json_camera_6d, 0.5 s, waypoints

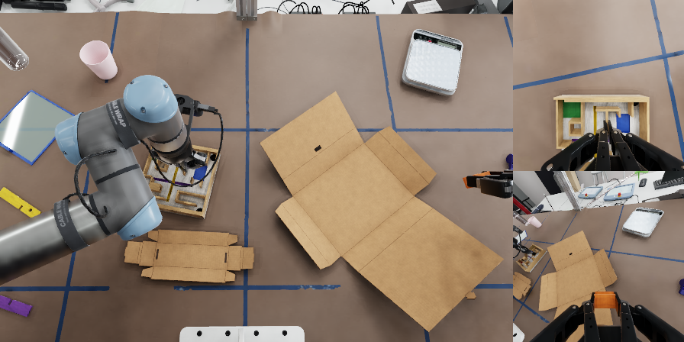R 436 15 643, -35 -3 94, 92 -19 34, 40. L -177 -11 818, -1 34 94, 98 20 -6, 5. Camera 792, 1 -35 -94
{"right": {"position": [0.436, 0.015, 0.643], "rotation": [-0.166, -0.981, -0.098, 0.921, -0.190, 0.340], "gripper": 0.040}, "left": {"position": [-0.177, -0.011, 0.818], "rotation": [0.203, -0.920, 0.336, 0.979, 0.196, -0.055], "gripper": 0.005}}

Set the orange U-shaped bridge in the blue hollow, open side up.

{"right": {"position": [0.227, -0.001, 0.645], "rotation": [-0.353, -0.856, -0.378, 0.712, -0.508, 0.484], "gripper": 0.001}, "left": {"position": [-0.175, -0.014, 0.804], "rotation": [0.213, -0.918, 0.335, 0.977, 0.204, -0.060], "gripper": 0.022}}
